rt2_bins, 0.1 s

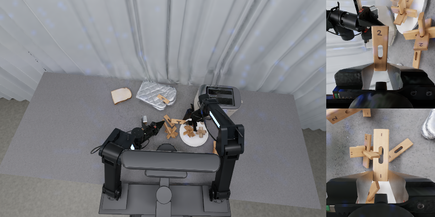R 390 -108 114, -11 58 -81, 99 3 -11, 27. L 365 24 149, 64 -74 -21, -10 19 -98, 27. Camera 73 25 1054, 39 0 -92, 3 -100 1

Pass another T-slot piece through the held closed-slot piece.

0 123 130 130 130 129 127 209 128 128 128 128 128 128 208
